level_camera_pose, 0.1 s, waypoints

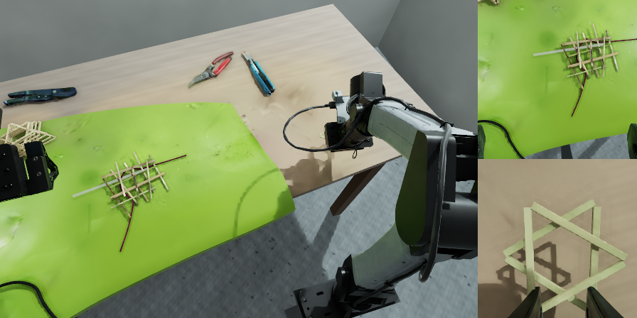R 253 655 421, 0 93 36, 100 -3 9, 31. L -329 401 195, -12 89 44, 96 -1 27, 98. Camera 717, 0 87 49, 100 0 0
R563664355500593536600497509031 L418600299488589544596499527098

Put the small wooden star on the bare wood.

R570666358498594535600498510026 L418600299488589545596499527098
